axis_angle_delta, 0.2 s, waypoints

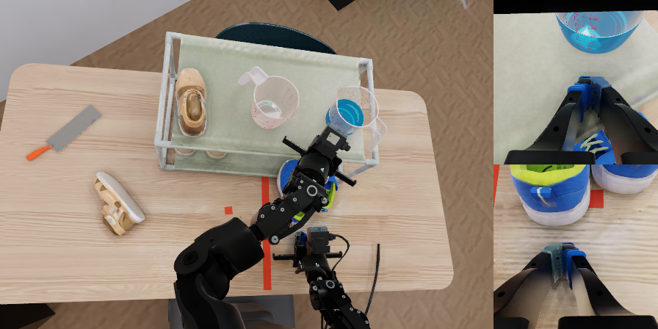R 208 -79 16, 68 1 -73, 1 -100 -1, 0. L 389 -87 200, 70 -44 -56, -53 -85 -1, 0. Camera 155 199 864, 27 -17 -95, -2 -99 17

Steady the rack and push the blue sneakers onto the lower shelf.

right position: 2.3 1.0 0.5; rotation: 0.29 -0.84 0.45 0.8
left position: -0.6 0.1 -1.0; rotation: 0.50 0.83 -0.24 1.9
